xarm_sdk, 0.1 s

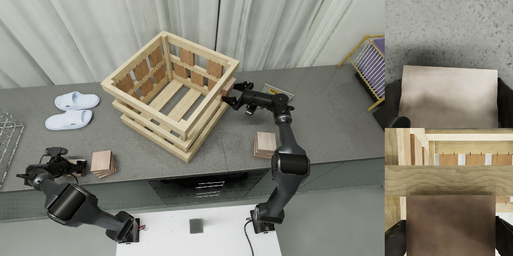R 478 -184 204, 58 76 -29, -79 61 0, 77. L 275 531 19, 51 -6 -86, -9 -100 2, 82. Camera -88 1 882, 51 -2 -86, -7 -100 -2
right.set_servo_cartesian([477.8, -184.3, 203.8, 179.7, 73.1, -128.0])
right.set_gripper_position(654)
left.set_servo_cartesian([275.0, 530.7, 18.6, 178.7, -30.8, -4.4])
left.set_gripper_position(698)

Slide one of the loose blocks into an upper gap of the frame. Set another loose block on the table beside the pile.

right.set_servo_cartesian([481.7, -180.2, 203.1, 178.7, 72.8, -129.3])
right.set_gripper_position(511)
left.set_servo_cartesian([275.1, 531.0, 18.6, 178.8, -30.8, -4.4])
left.set_gripper_position(513)
